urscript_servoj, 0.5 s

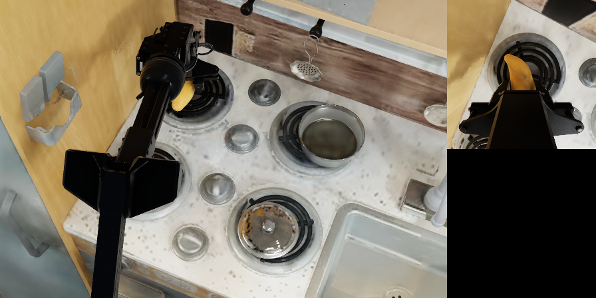R joints 17 59 -40 4 58 -11, 491 160 50, 24 11 -97, 45 -89 1, 32. Camera -28 -149 864, 47 22 -86, 43 -90 0
servoj([0.3021, 1.0238, -0.7002, 0.0636, 1.0037, -0.1901])
rq_move(111)

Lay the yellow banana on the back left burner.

servoj([0.2892, 1.0988, -0.7836, 0.0674, 1.0226, -0.2037])
rq_move(19)
